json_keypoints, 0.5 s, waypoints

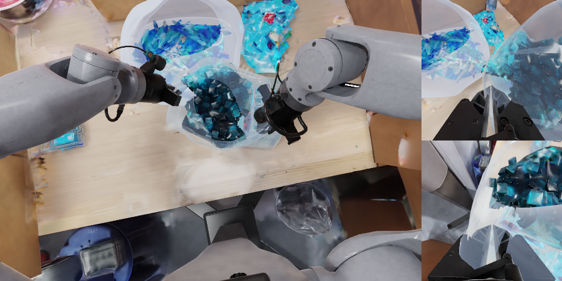R 300 -138 254, -10 41 -91, 97 24 0, 3. L 442 45 250, 18 -46 -87, -70 -68 21, 2. Camera 147 -37 856, 25 3 -97, -20 -98 -9
{"right": {"points": [311.7, -187.0, 363.5, 288.9, -141.0, 254.5, 311.0, -135.7, 254.5]}, "left": {"points": [420.4, 99.6, 354.5, 434.9, 37.4, 252.4, 450.1, 52.1, 247.9]}}

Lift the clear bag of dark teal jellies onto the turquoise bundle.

{"right": {"points": [322.1, -216.9, 362.8, 300.4, -170.2, 253.9, 319.9, -165.7, 253.8]}, "left": {"points": [432.6, 67.7, 356.2, 448.1, 5.0, 254.6, 462.2, 18.5, 250.3]}}
